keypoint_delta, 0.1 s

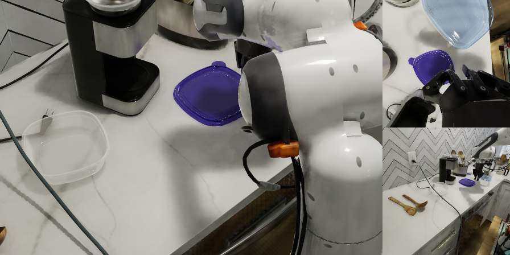R 128 977 1028, 2 100 -1, 37 -2 -93, 34. Camera 1053, 0 73 68, 100 0 0

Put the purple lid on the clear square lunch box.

R486517497491499494502501510
